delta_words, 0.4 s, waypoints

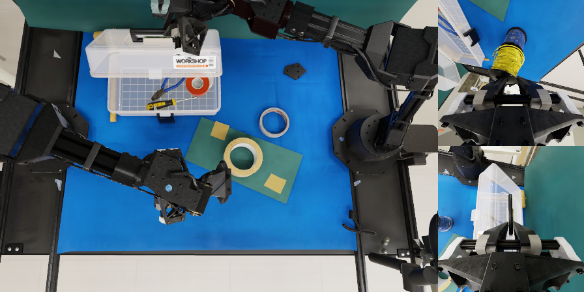R -100 550 382, -68 72 16, 0 -22 98, 10. L -120 623 43, -50 84 20, 6 26 -96, 26. Camera 793, 4 98 20, 100 -4 0

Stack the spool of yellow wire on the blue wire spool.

R down 25 near 50 tipaway 14 ccw 1 close 10 L left 2 down 8 away 2 tipleft 2 open 17
